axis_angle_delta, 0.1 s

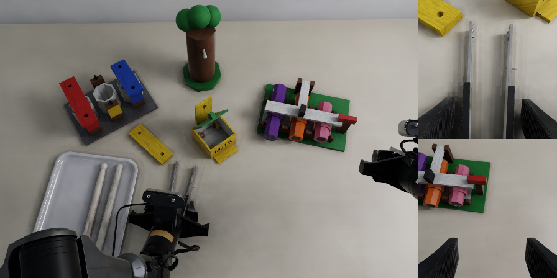R 248 -331 220, 63 -6 -78, -11 -99 -2, 58. L 218 73 17, 71 -13 -69, -18 -98 0, 57. Camera -2 1 856, 41 0 -91, 0 -100 0

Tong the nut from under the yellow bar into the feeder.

right position: 0.0 0.0 0.0; rotation: -0.50 0.10 -0.86 0.1; gripper: 5.8
left position: -0.1 0.1 -0.3; rotation: -0.07 0.99 0.07 0.9; gripper: 5.8
